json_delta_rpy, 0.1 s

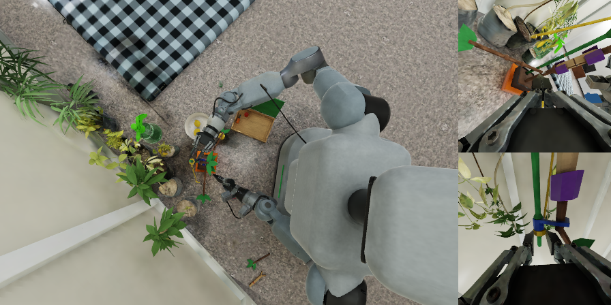R 447 -41 368, 37 92 14, -93 37 1, 24. L 360 19 199, 85 -37 -36, 7 -61 79, 0. Camera 286 -44 1251, 2 -6 -100, -99 -15 -1

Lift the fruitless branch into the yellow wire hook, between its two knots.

{"right": {"position": {"x": 0.4, "y": -0.4, "z": 0.3}, "grip": 0.00}, "left": {"position": {"x": 1.5, "y": -3.4, "z": -16.0}, "rotation": {"roll": 2.7, "pitch": 0.3, "yaw": 0.6}}}
